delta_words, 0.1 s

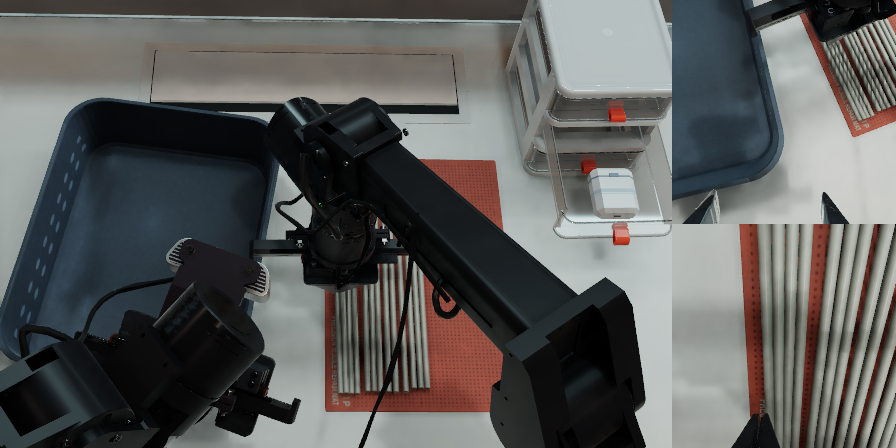R 40 814 384, 0 100 -1, 100 0 3, 0. L -69 686 257, 17 83 53, 95 2 -32, 48. Camera 861, 4 87 49, 100 -5 0

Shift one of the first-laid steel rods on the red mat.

R right 5 near 4 tipnear 1 tipright 1 L right 0 tipaway 0 open 2
